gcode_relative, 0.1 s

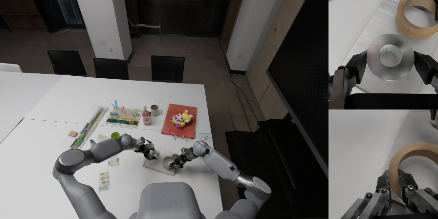R 428 -38 56, -8 64 -76, 99 15 2, 16. L 522 64 79, 10 -62 -78, -99 -13 -2, 65. Camera -48 10 1161, 69 -1 -72, -2 -100 0

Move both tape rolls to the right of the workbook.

T1 G91 G1 X-10.4 Y-7.7 Z1.8 A0.0 B0.0 C0.0 S0.0
T2 G91 G1 X-6.7 Y-14.8 Z3.4 A-0.3 B0.4 C-0.8 S24.3
